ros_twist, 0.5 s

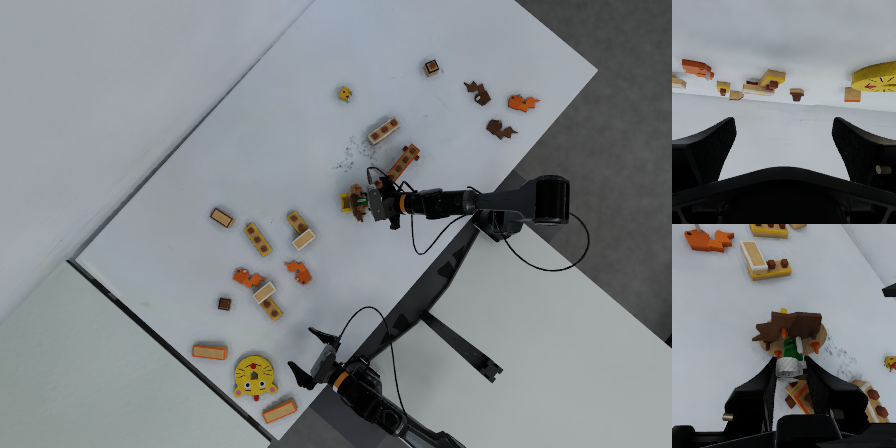R 290 -95 66, 53 32 -79, 78 -54 31, 34. L 170 319 91, 88 12 -46, -18 98 -8, 100. Camera 284 52 1340, 3 -3 -100, -75 -66 0

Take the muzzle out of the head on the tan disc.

right_twist: {linear: {x: 0.003, y: -0.002, z: 0.007}, angular: {x: 0.00, y: 0.01, z: -0.01}}
right_gripper: {position: 0.000}
left_twist: {linear: {x: 0.000, y: 0.000, z: 0.000}, angular: {x: 0.00, y: 0.00, z: 0.00}}
left_gripper: {position: 0.100}
